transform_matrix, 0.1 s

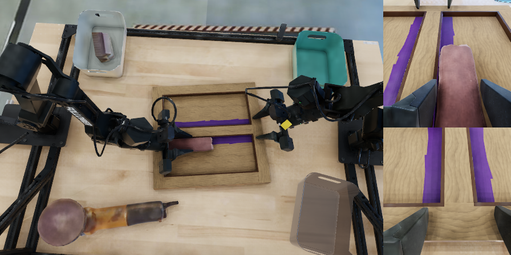R 29 -165 35, -9 71 -70, 99 12 0, 57. L -35 40 38, 10 -89 -44, -99 -12 0, 38. Camera -276 25 795, 36 1 -93, 6 -100 1
right matrix: -0.080 0.993 -0.087 0.029 0.694 0.118 0.710 -0.165 0.715 -0.004 -0.699 0.035; gripper: 0.057
left matrix: 0.055 -0.993 0.104 -0.035 -0.432 -0.118 -0.894 0.040 0.900 0.004 -0.435 0.038; gripper: 0.038

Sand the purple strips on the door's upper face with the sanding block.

right gripper: 0.056
left matrix: 0.058 -0.993 0.105 -0.035 -0.436 -0.120 -0.892 0.042 0.898 0.005 -0.440 0.037; gripper: 0.000
